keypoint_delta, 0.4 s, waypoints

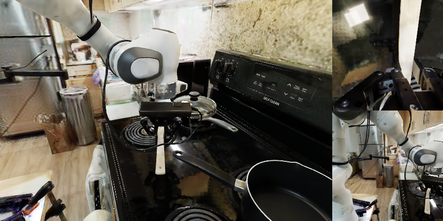R -19 367 514, -3 100 1, -100 -3 -4, 24. Camera 477, 0 44 90, 100 0 0

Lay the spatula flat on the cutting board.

R399487635484499497532502496
